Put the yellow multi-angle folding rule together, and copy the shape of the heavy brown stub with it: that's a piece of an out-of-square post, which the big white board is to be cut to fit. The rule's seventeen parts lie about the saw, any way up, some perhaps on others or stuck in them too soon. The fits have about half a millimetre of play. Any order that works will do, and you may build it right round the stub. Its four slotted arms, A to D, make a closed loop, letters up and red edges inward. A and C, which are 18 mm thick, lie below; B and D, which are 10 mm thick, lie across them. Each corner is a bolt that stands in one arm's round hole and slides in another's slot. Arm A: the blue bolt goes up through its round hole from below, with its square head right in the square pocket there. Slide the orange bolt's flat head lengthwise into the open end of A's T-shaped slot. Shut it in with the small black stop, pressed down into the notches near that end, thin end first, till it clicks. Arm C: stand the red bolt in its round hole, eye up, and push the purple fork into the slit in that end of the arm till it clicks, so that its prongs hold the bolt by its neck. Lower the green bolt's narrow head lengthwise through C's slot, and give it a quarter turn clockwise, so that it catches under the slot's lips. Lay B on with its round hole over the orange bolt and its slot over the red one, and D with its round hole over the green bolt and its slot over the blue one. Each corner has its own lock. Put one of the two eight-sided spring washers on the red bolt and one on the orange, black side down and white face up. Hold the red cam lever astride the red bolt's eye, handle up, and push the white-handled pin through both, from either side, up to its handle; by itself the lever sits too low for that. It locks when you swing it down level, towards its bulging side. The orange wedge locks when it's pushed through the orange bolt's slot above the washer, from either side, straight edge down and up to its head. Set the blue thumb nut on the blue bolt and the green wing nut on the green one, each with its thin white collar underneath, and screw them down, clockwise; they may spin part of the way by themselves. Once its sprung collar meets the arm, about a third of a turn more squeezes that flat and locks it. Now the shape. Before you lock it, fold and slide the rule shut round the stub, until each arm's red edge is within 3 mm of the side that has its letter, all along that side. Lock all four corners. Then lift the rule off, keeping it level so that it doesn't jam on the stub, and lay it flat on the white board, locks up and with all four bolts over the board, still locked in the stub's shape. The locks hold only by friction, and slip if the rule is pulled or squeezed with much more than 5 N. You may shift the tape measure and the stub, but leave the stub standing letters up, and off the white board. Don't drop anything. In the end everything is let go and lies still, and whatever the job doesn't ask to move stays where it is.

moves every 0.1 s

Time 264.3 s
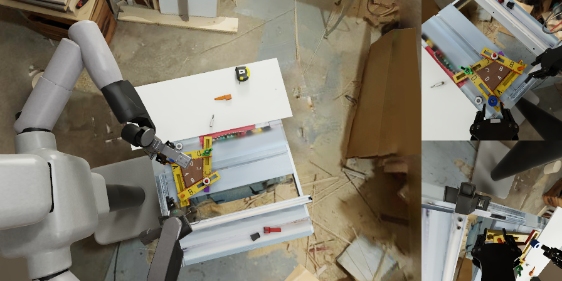C579 R463777236487596523452473583044e454681151 L460767285523596487449500414041e409679360

R499501500500500500460 L501505499500502501500
R499501500500500500460 L502509498500503501500
R500500500500500500469 L501511499
R500500500500500500489 L500512499
L501512499
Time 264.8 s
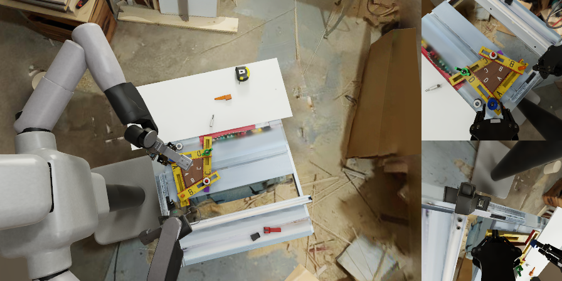C579 R463777236487596523452473583000e454682151 L461771284522597486447500415041e410681359

L501512500
R500506501 L500511500
R500511501 L500511499
R499513501499501501500 L500507499
R498514501 L500502500
